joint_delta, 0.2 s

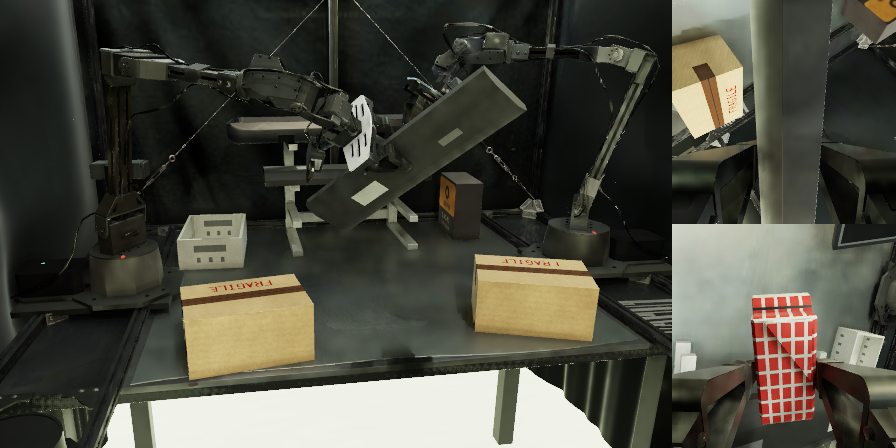R joints -33 -16 14 24 71 -138, 127 -129 280, -15 52 -84, -18 82 54, 38. L joints -33 7 1 55 56 149, -142 -38 285, 30 -78 -55, 82 -8 57, 30. Camera -1068 220 459, 95 -14 -29, -15 -99 0

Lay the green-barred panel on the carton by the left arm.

R497499502500498500462 L494497496497491328470
